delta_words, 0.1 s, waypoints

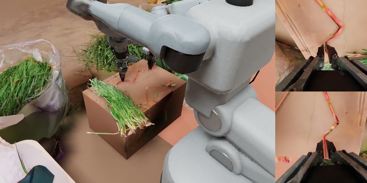R 70 772 1108, -13 98 -17, -80 0 60, 10. L -84 771 996, 0 100 1, 44 1 -90, 10. Camera 1048, 0 65 76, 100 0 0

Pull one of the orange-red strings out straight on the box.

R right 1 down 3 tipright 1 close 10 L right 1 down 1 near 3 tipaway 0 close 10
